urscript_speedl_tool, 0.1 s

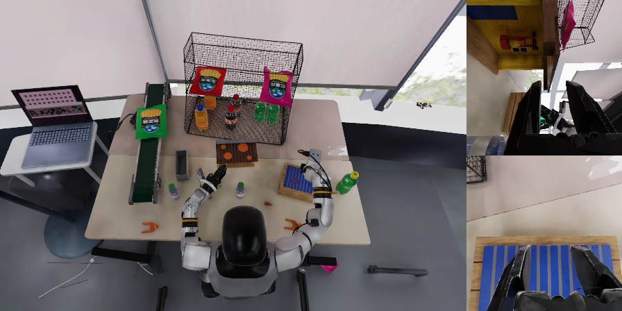R 350 1024 548, 17 82 55, 96 -1 -28, 42. L -18 989 528, 59 -1 81, -1 -100 -1, 25. Camera 1126, 2 86 51, 100 -2 0

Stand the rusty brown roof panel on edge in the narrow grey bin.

speedl(in_tool([0.000, 0.000, 0.000, 0.00, 0.00, 0.00]), a=5) # right
rq_move(121) # right
speedl(in_tool([0.000, 0.000, 0.000, 0.00, 0.00, 0.00]), a=5) # left
rq_move(175) # left
